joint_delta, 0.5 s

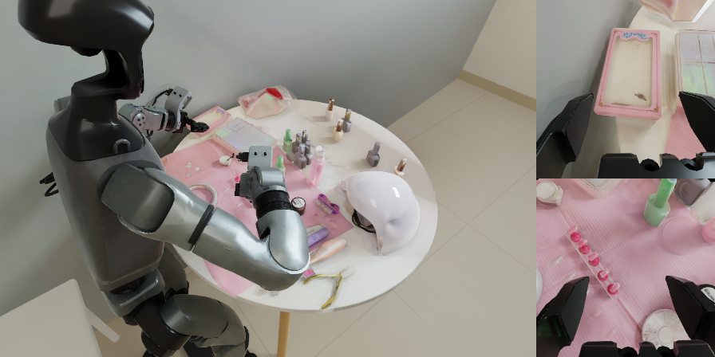R joints -53 -56 47 -29 84 51 -23, 254 -48 55, 42 46 -78, 73 -68 -1, 72. L joints -7 14 31 -38 -17 70 -3, 268 286 42, 79 21 -58, 26 -96 1, 81. Camera -37 -431 626, 42 52 -74, 78 -63 0

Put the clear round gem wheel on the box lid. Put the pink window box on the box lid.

R599329481478363396720501 L504500505506500494499501
